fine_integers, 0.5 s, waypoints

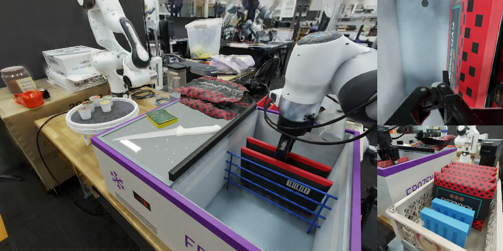R 422 134 184, 4 -16 -99, -22 96 -17, 49. Camera 258 629 553, 68 -53 -50, -62 -78 -1
42170,13353,18370,-3478,30847,-2549,4907

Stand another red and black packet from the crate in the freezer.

41858,12843,26950,-2469,31171,-2551,4854
